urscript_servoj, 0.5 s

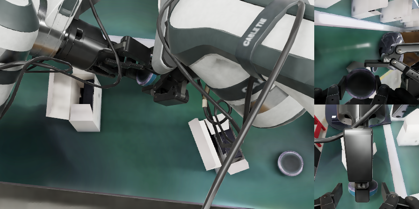R joints 59 -8 -26 -150 63 150 -110, 373 15 202, 2 61 -79, 100 -3 0, 72. L joints 22 -5 -41 -151 -81 126 47, 375 21 193, -2 -79 -61, -2 -61 79, 54. Camera 122 -24 852, 28 3 -96, 11 -99 0
servoj([1.0234, -0.1480, -0.4459, -2.6186, 1.1063, 2.6166, -1.9285]) # right
rq_move(49) # right
servoj([0.3895, -0.0893, -0.7092, -2.6304, -1.4129, 2.2049, 0.8241]) # left
rq_move(102) # left

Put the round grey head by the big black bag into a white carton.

servoj([1.0257, -0.1366, -0.4471, -2.6119, 1.1152, 2.6181, -1.9350]) # right
rq_move(50) # right
servoj([0.3895, -0.0923, -0.7093, -2.6304, -1.4129, 2.2049, 0.8241]) # left
rq_move(217) # left
